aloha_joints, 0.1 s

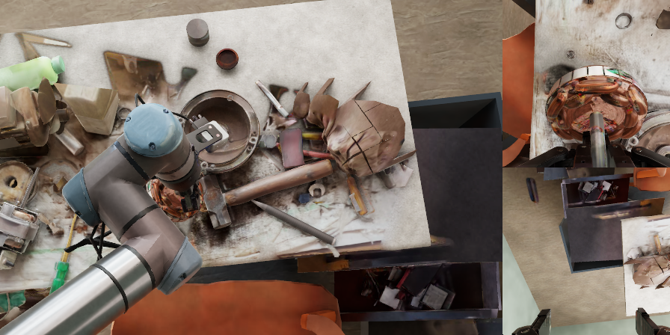R joints 44 -126 110 -94 -70 -41, 375 -504 433, 48 -1 -88, 1 100 0, 88. L joints 45 -73 104 -121 -98 30, 464 106 125, -10 -12 -99, 96 25 -12, 13. Camera 274 -12 1276, 20 1 -98, 5 -100 0
[0.781, -1.282, 1.809, -2.107, -1.713, 0.531, 0.15, 0.775, -2.206, 1.917, -1.644, -1.227, -0.714, 1.00]

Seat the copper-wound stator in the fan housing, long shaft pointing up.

[0.879, -1.287, 1.844, -2.341, -1.871, 0.683, 0.00, 0.775, -2.206, 1.917, -1.644, -1.227, -0.714, 1.00]
